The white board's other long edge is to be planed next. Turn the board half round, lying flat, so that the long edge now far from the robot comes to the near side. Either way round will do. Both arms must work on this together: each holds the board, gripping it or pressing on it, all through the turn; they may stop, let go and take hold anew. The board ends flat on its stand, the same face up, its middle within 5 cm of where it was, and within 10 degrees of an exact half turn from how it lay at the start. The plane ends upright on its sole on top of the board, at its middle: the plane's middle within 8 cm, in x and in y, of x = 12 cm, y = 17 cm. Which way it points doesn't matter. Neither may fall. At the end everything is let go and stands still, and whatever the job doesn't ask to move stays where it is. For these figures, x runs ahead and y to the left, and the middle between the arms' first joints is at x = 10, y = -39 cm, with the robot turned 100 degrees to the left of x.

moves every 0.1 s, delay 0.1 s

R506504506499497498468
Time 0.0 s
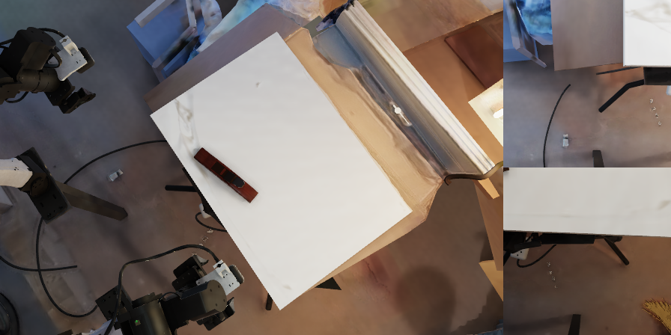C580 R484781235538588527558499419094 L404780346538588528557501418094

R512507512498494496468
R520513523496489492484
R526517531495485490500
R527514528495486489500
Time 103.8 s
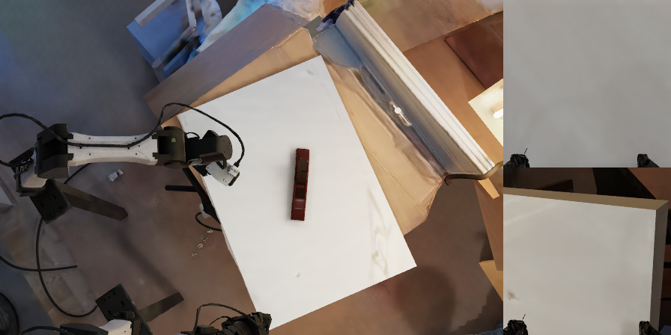C580 R509835209553582524421557477047 L483833315539589521442542431047

R509486508514489483500 L536473469515510479500
R508487508513490484500 L532473474513508480500
R507485506512490483500 L530470469513509479500
R506484507512489482500 L530468466514509477500
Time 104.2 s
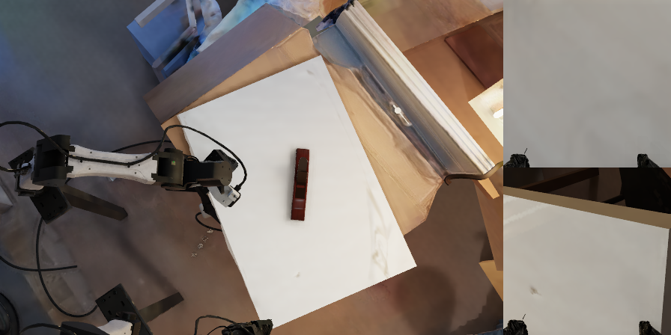C580 R511834207558575532427565481047 L488833305549584525437554444047

R505484506511489482500 L528467469512507478500
R504483506511489482500 L527465464512508477500
R503483506510488481500 L525463462512507476500
R502483505509489481500 L521464464511506476500
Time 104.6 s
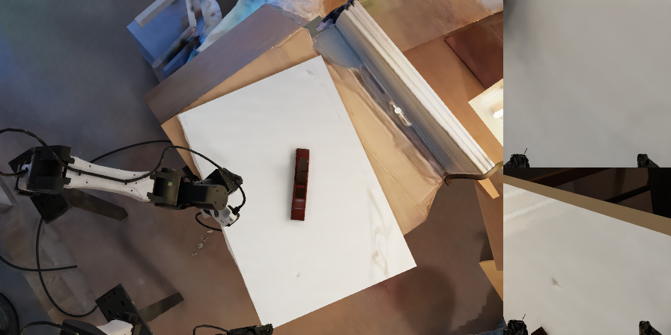C580 R511831204564565540435574485047 L491832293560574529437567460047

R501484504509489480500 L519461460510506475500
R501485504508488479500 L516459459510506474500
R500485504508488479500 L515457459509506474500
R499488504507488479500 L511459457508505473500
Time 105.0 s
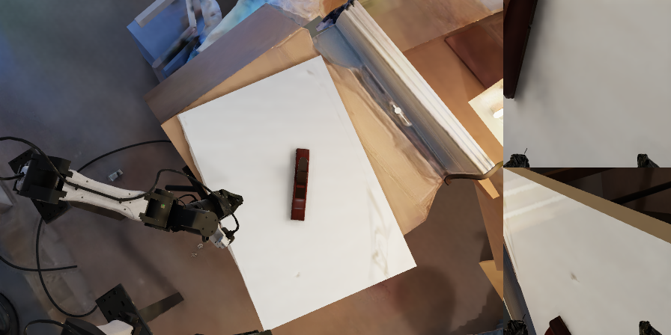C580 R511830201570555546444582488047 L491831280571564529441577475047

R498492504506487479500 L509461456507504473500
R496496503506487480500 L506464455506504473500
R494502503505487480500 L503470456505503473500
R491506503504487480500 L501476458503502473500
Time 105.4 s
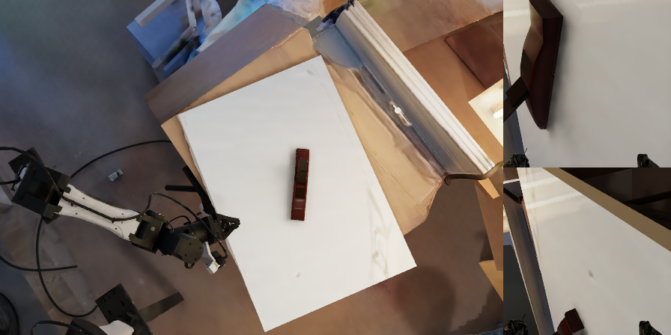C580 R510830198575544550455589490047 L490830266581551527450586489047

R490507504504487479500 L498484460502501474500
R488509505503487478500 L496493464501500475500
R486509507502487477500 L493505467500500477500
R483509508500487477500 L490515470500500480500
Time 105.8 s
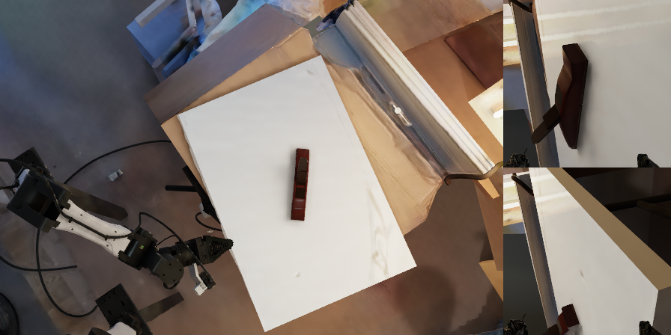C580 R507838195577534554464593493047 L486831254590537525463593497047

R486508510499487479500 L489519475499499482500
R490506512498488481500 L492515480497498482500
R493504514498489483500 L494510484495498482500
R492500514498490485500 L497503490494497484500
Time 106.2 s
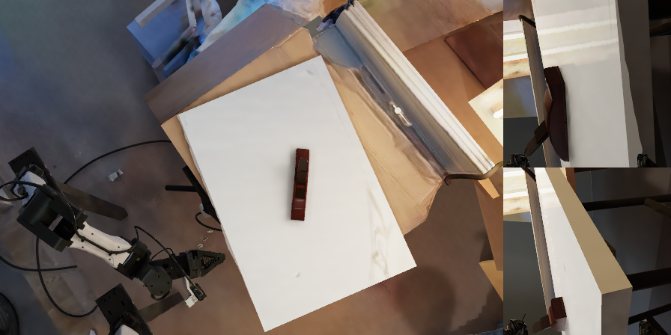C580 R506845195578527557473596491047 L482842247593529523469595502047

R492499514499491488500 L500502494494497487500
R492498515500492490500 L503501496494497488500
R491501515501492493500 L503504497494497490500
R490503516502492494500 L503506497495498491500
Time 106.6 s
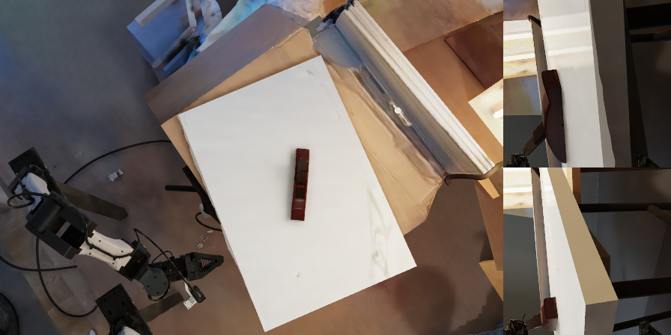C580 R507847195579524557479597489047 L482845247594525524474597501047

R490502516502492495500 L503503497495498492500
R490502516503492495500 L504501497494498492500
R490501516503492495500 L504501497494498492500
R490502517503492496500 L505502497494498492500
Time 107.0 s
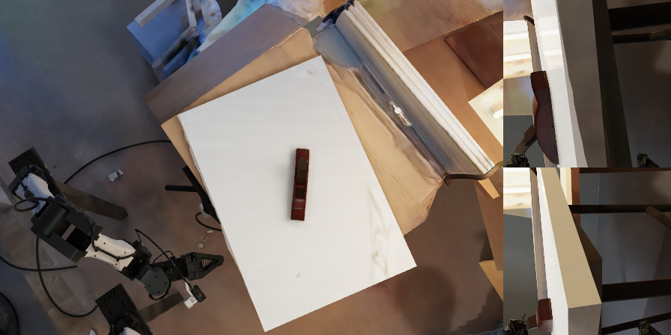C580 R507848195579523556480597489047 L482848247594525524474597502047

R490500517502492496500 L505501497494498492500
R490498517502492495500 L505497496494498491500
R490497516502492496500 L506493496494498491500
R490497516502492496500 L506491496494498491500
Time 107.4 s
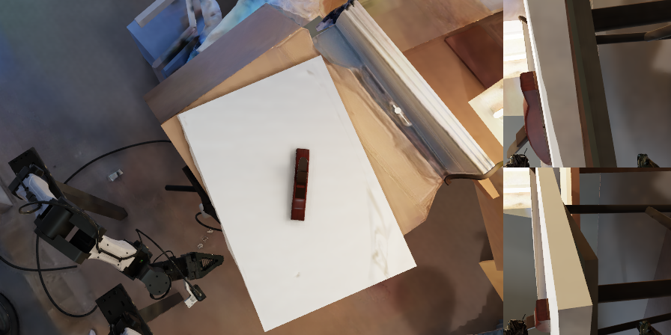C580 R507850195579522557481597489047 L481851247594525524474596502047

R490496516502492496500 L506490496494498491500
R490497516502492496500 L506491496494498492500
R490497515503493497500 L506491496494498492500
R492496511502494497500 L505491497494498492500
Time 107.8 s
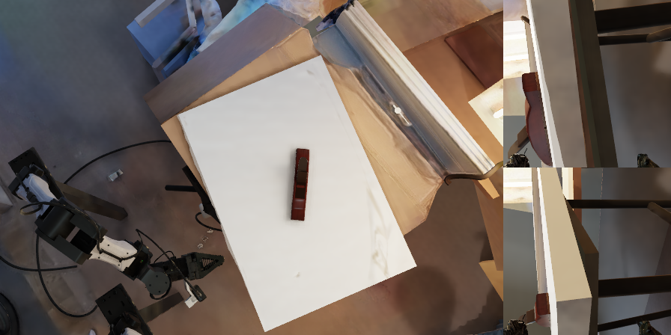C580 R506850197578521559482598489047 L482851247594524524475597502047

R496495506501496497500 L503490498495498493500
R499496503 L502490498496498494500
L501492498497499496500
L501495497498500498500
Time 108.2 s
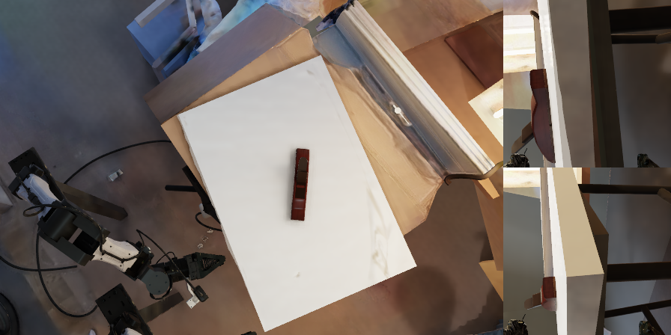C580 R504848199576518563485598490047 L483849247595519525480598498047

L499499497
R500502500 L499501498
R500502499 L499501498
hold
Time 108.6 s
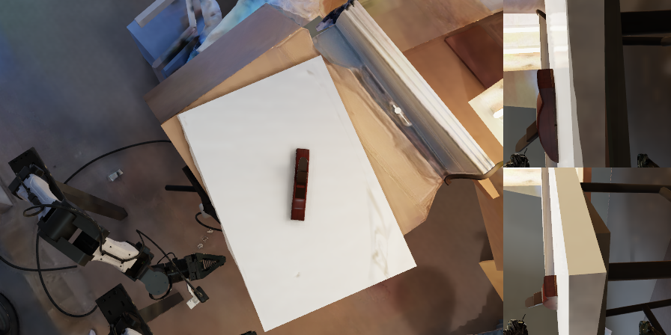C580 R504848199576518563485598490047 L483848246595519525481598497047

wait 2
R504502503 L505502501
R508503506 L510503502
R516503511499501501495 L519505504500500500494
R523501512498503500495 L526509508501500501494
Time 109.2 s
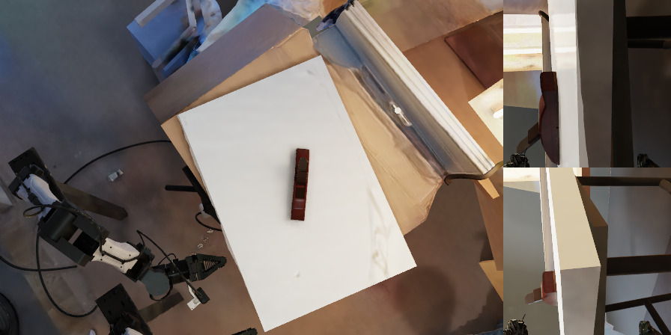C580 R504850202574518565483598491046 L484847245595518525483598496046

R527499509497504498500 L528512510502501503500
R530499505497505497500 L527513513503501504500
R527498500497506496500 L522512510503502504500
R524496497498506496500 L517513506504503505500
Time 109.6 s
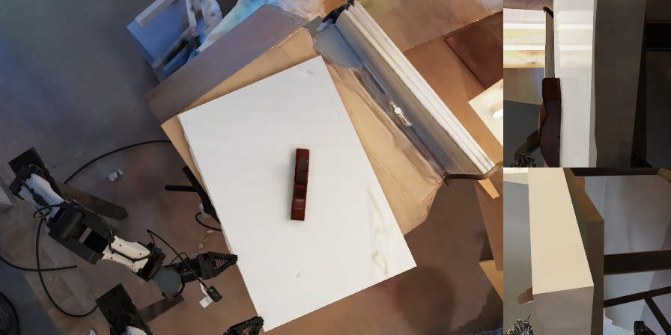C580 R509852208572520566481598491043 L492848248595516527485599493042

R518495494498506496500 L511512504504503505500
R515494492498505496500 L507511504504503505500
R512494492497504496491 L504511504504503505491
R511494493497504496491 L503511505504503505491
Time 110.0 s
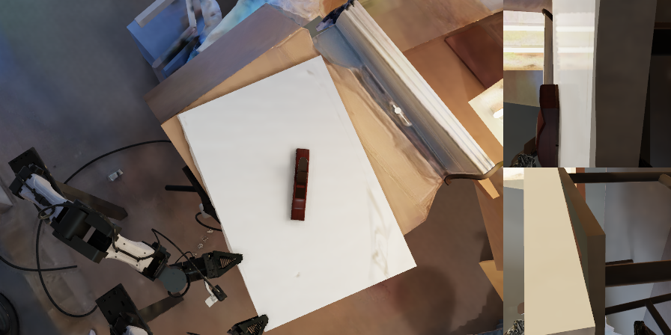C580 R511852209573520565481598491039 L495849248595516526485599493038

R510495493497503496482 L503510505504502504482
R510495493498503496482 L504507505504502503482
R509497494498503498482 L504504505503501502482
R507501494499504500485 L504501505502501501486
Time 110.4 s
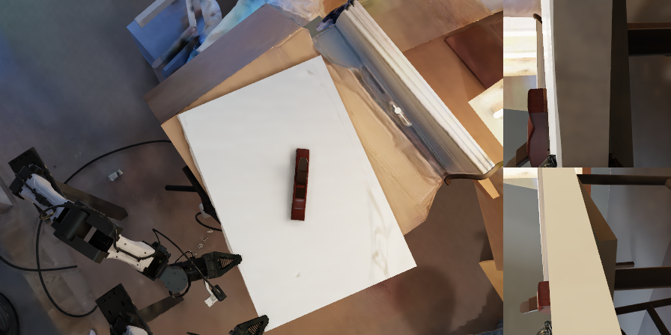C580 R512850209574518565485598490022 L494851247595519525482598495021

R507501494499504500491 L503501505502501501491
R506501494499503500491 L503501505502500501491
R508500487498506499491 L497506497503502503491
R510499481496509499490 L490511489504504505490
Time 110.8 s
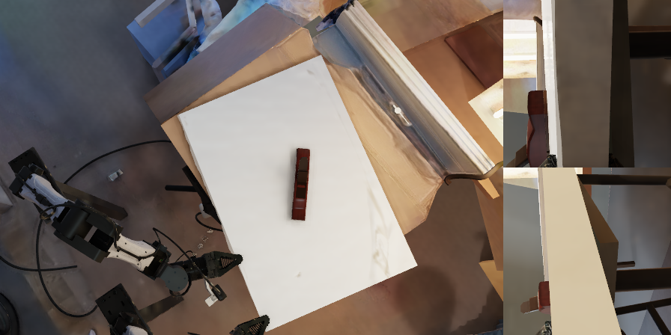C580 R513850209574518565485598490022 L495851247595519523482598495021

R509499473495512498490 L482516479505505506490
R509498464494514497490 L473521469506507508490
R503498458493514497490 L467522464507507508490
R498498451492514497490 L461522459507507508490
R492499447492514497490 L455522455507507508490
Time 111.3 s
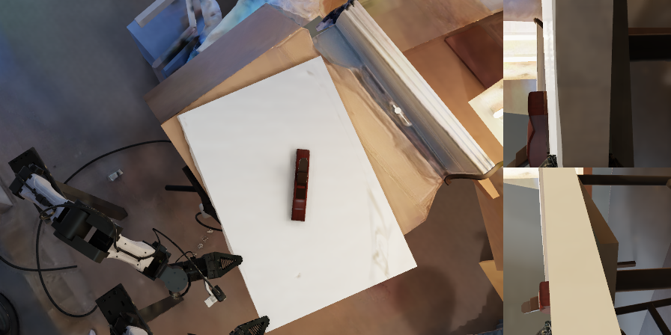C580 R512850208574518565485598491021 L494851246596518523482598494021

R489499448491513497490 L452522456508506508490
R490499454490513498490 L454521463508504508490
R491499459490512498490 L457520471509502508490
R492498480493505497490 L463520489510497508490
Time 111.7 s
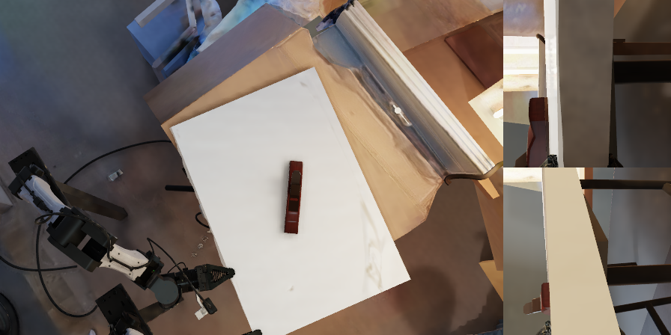C580 R507850199574517565485599491021 L489851237597517519483598494021

R492496499495499496490 L469519505510493508490
R494494517497493496490 L474519520511489508490
R493492531499488495490 L477519532511485508490
R497492536499487495490 L478518536511483508490
R501491541498486495490 L479518539511483508490
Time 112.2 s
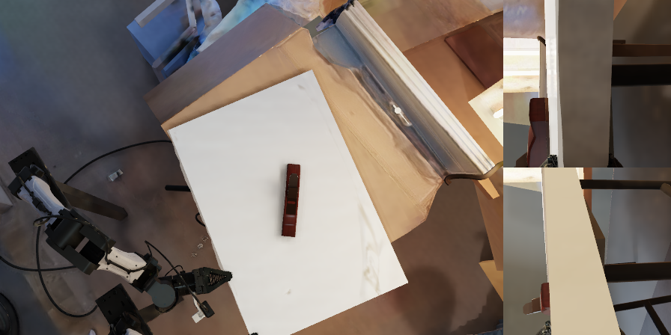C580 R507850199574517565485598491021 L489851237596517520484598494021

R504491544498485494490 L480518541511482508490
R505491544498485494490 L480518540510482508490
R507491543498485493490 L480518540510482508490
R508490541498485492490 L480518540509482508490
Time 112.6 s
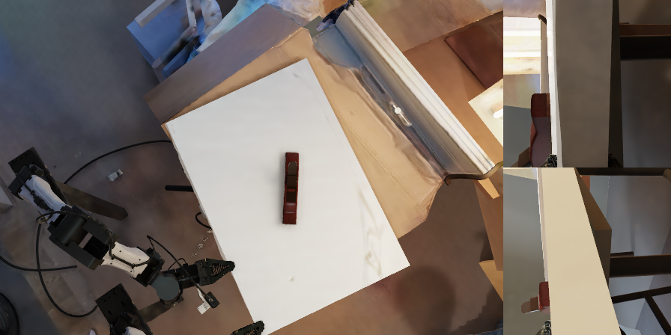C580 R510850208570518569484598490022 L490851245595517527484599495021

R507490540498486492490 L479517538509483509490
R506490540498486492490 L478517537509483509490
R500500500500500500490 L500500500500500500490
R500500500 L500500500
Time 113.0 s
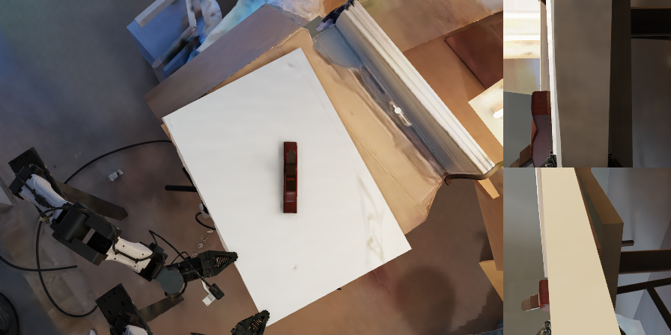C580 R513850214567518572485598489022 L492851250594517531485599494021

R498500498 L498501498
R497500500 L497501498
R501498491498503499490 L490506486502502503490
R505497483496506497490 L482511475503505505490
R504496474495508497490 L474515464504507506490
R503495465494510496490 L466518456505508507490
R503495463493511496490 L463519454505508507490
R499495459492511496490 L459519453506507507490
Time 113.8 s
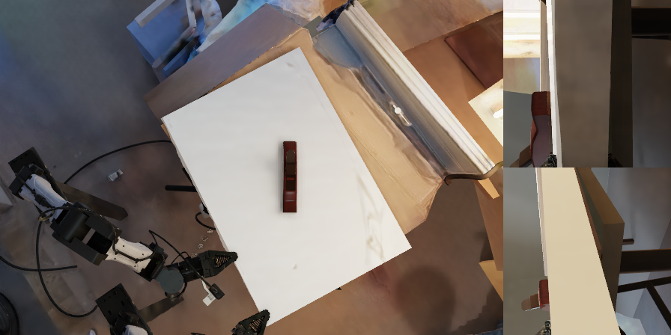C580 R512850212567518572485598489022 L491851248594516530485599494021

R497496458491511496490 L457519455506506508490
R494494479494504496490 L463517474507501507490
R492493499497497495490 L470516494507496506490
R495492508497496495490 L474515502508494506490
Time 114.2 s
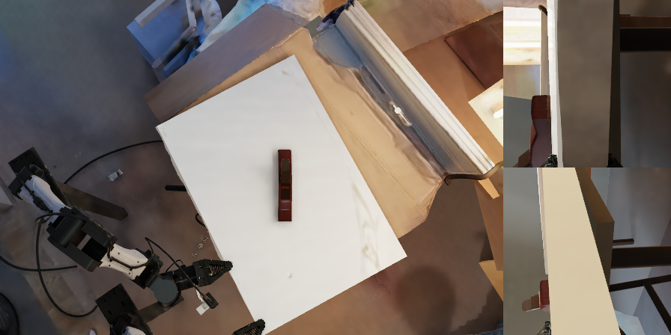C580 R510850207567518572485598489022 L488851243594516529485599493020

R493491522499491495490 L478513516508491506490
R491490535501487495490 L482511530507487505490
R491490539501485495490 L483511534507485505490
R494489546501484495490 L483511538507485505490
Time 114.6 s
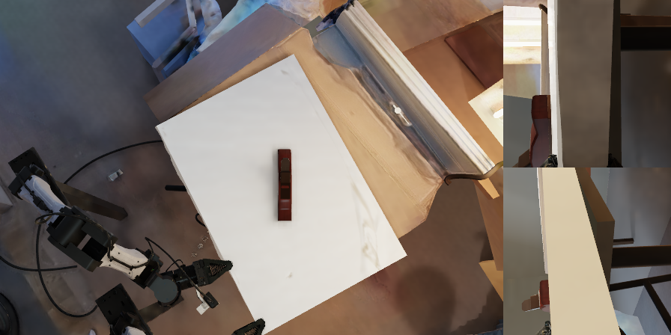C580 R510850208566518573485598489022 L488851244594516530485599493020

R496489547501484494490 L483511539507484505490
R497489548501483493490 L484511538507485506490
R498488548501483493490 L484511537506485506490
R496488544501484493490 L483511534506486506490
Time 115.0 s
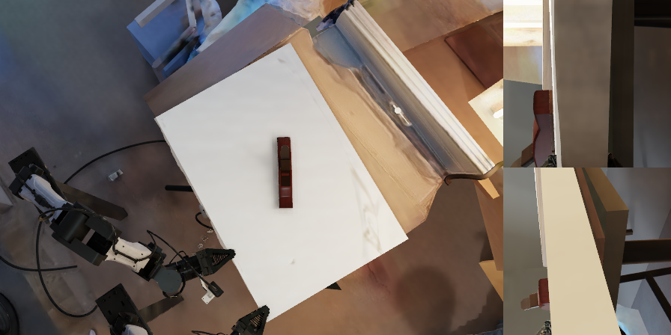C580 R513850217563519575485598488022 L490851252592515535486599494020

R494488541501484493490 L481511531505487506490
R492488531501486493490 L480511522505489506490
R490489524501487494490 L480510515504491506490
R490491515501490495490 L482508508503493505490
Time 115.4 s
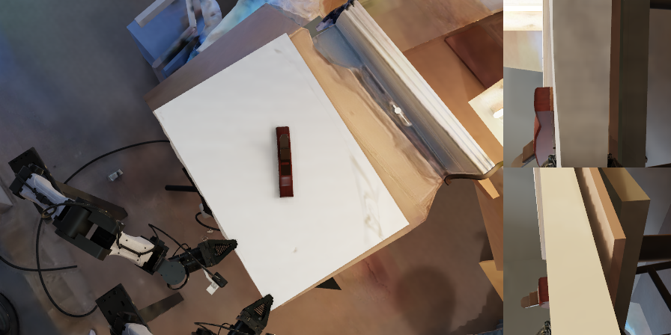C580 R515850223561519577485598488022 L491851258591515539486599494020

R491493510500492496490 L483507504503494505490
R491494507500493496490 L485506502502495504490
R492495505500495497490 L486505501501496504490
R493496502500496498490 L487503499501497503490
R493497500500497498490 L489502497500498503490
R493498498500498499490 L490501495500499503490
R493498498 L490500495
R493498499 L490501495
R493498499 L490501495
R493498499 L490501495
R493498499 L490500495
R493498500 L490501495
R493499499 L491501496
R493499499 L491500497
R494499500 L492500498
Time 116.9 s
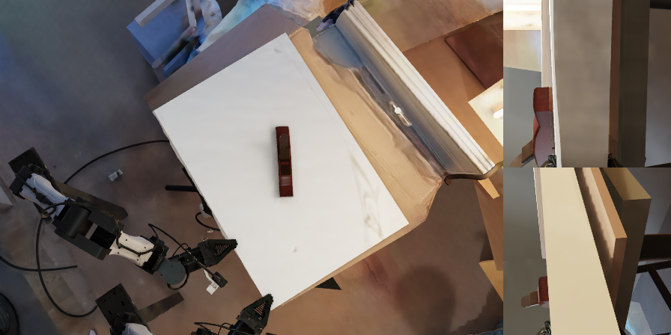C580 R514850223561519577485598488022 L491851258591516539486599493020

R495499501 L493500499
R497499502 L495500501
R498499503 L496500502
R499498503 L497500502
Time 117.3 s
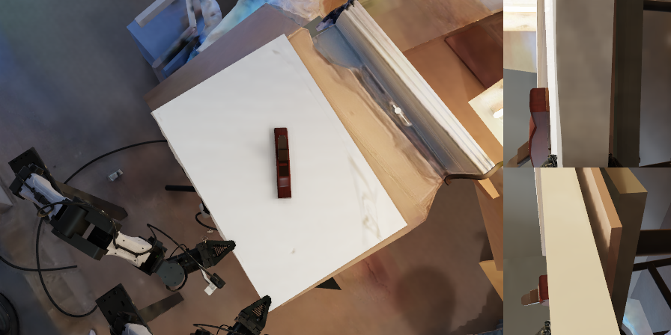C580 R513850222560518578485598488022 L490851257591517538485598492021

R500499503 L497500502
R500499503 L498500502
R500499503 L498500502
R500499503 L498500502
R500499502 L498500502
L498500502
L498500502
L498500502
L498500502
R501499501500500499525 L498500502502498500526
R500499501500500499525 L498500502502498500526
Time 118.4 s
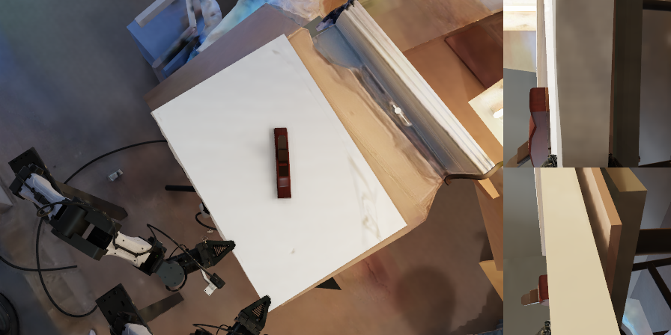C580 R513850222560518578486598488025 L489851257590518539484598493024

R501499500501500500516 L501498500500500498517
L508492497496503495500
L509491497495503494500
L509491496495503494500
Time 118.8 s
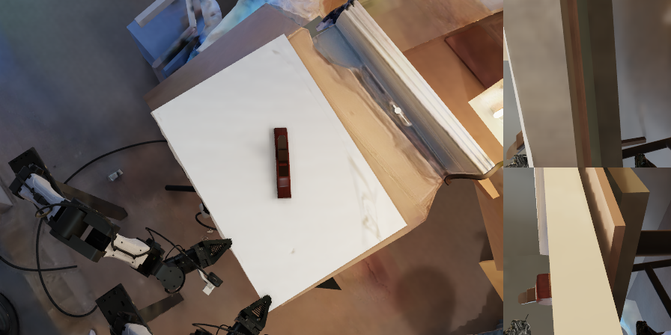C580 R513850222560518578487598486045 L487853258588520543479598498045

R496498494 L502490492495503494500
R492497488501500501500 L494491488495503495500
R484489478501500501540 L482485485496503497540
R478482471501500501540 L470479481497503498540
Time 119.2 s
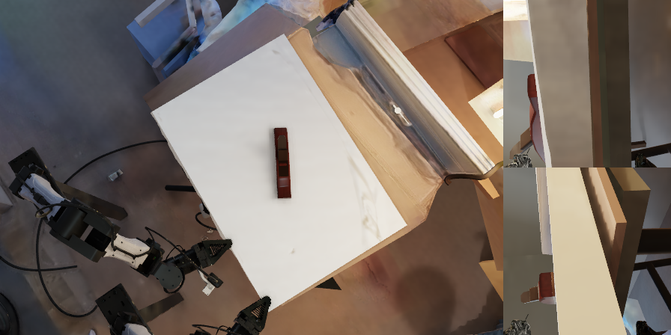C580 R512848219561518577488598487065 L486852258589518542481598497065

R481466477501499502529 L475456482496502497528
R486456489501497504510 L486438487496500496509
R485450499503496506505 L492430497497498497505
R482451503504496508500 L490434504499497499500
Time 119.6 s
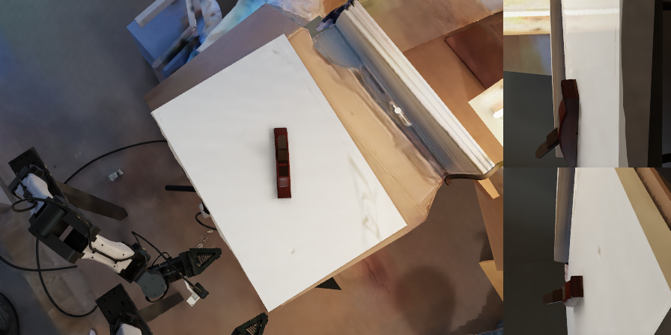C580 R510833212564516575494599484093 L480838251591516537485599495093

R486474503505497510500 L490464506501497503500
R491494500505499511500 L491492504502498505500
R495510499506499512500 L493513502503498506500
R497511498505500510500 L494517501503499506500
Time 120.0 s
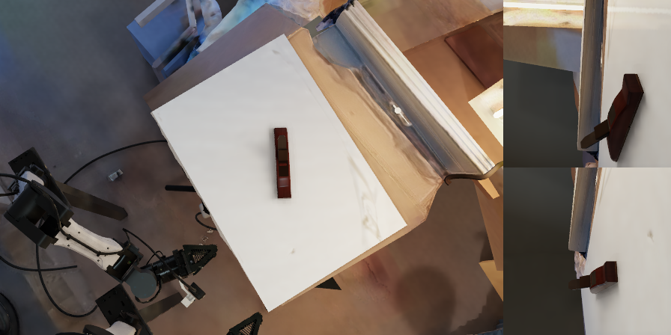C580 R506822213561517577492599485093 L479822252591514539488599492093

R499507497503500506500 L495514501502499504500
R500505497502500504500 L495513500502499504500
R500503498502499503500 L495511500501499503500
R501502499 L497509500
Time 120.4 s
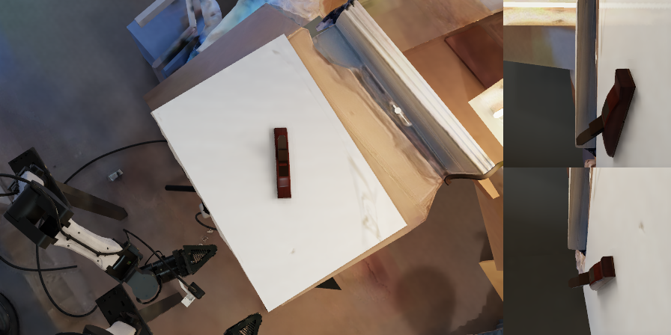C580 R506823213561518577487598487093 L479823252590516539485599493093

L498506501
L500504501
L500503501
L500503500
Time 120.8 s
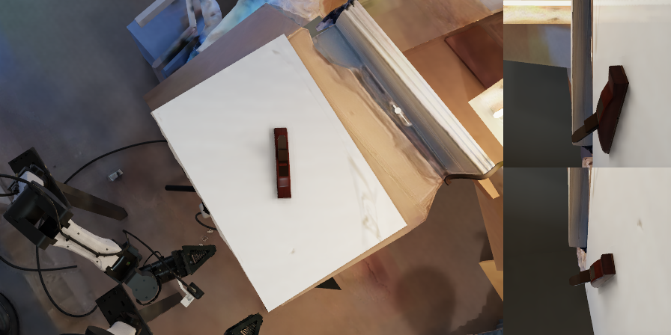C580 R506824213560518578486598488093 L478824252590517540485599493093

L500503500
L500503500
L500502500
L500502500
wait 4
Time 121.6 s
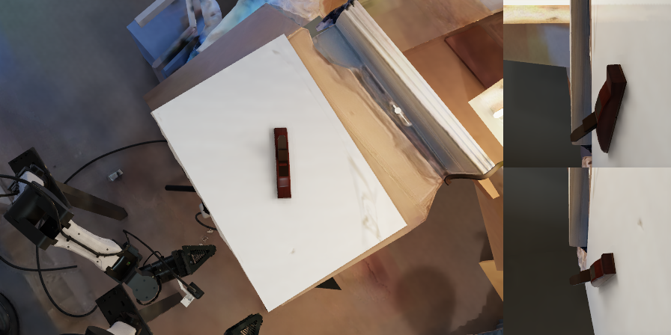C580 R506824213560518578486598488093 L478825252590517540484599494093

hold
hold
hold
hold
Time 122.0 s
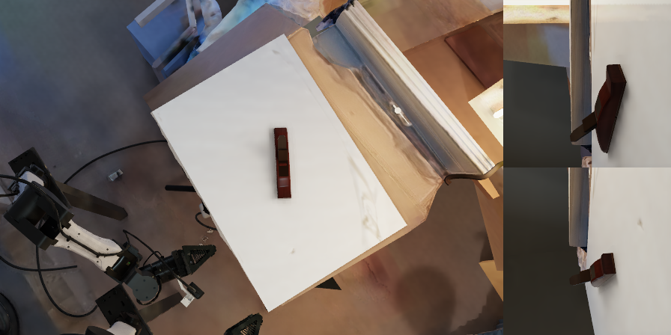C580 R506824213560518578486598488093 L478825252590517540484599494093

hold
hold
hold
hold
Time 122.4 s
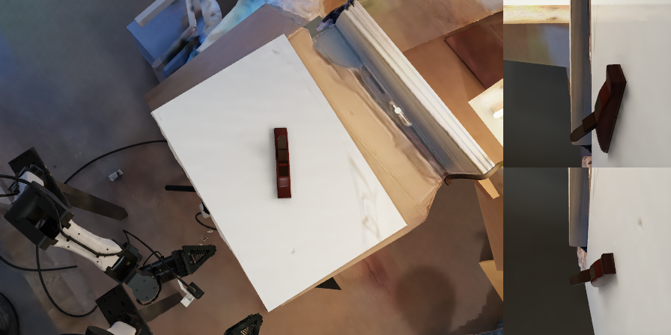C580 R506824213560518578486598488093 L478825252590517540484599494093

hold
hold
hold
hold
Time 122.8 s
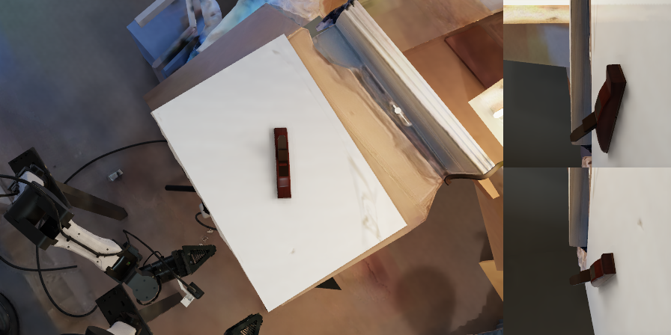C580 R506824213560518578486598488093 L478825252590517540484599494093

done
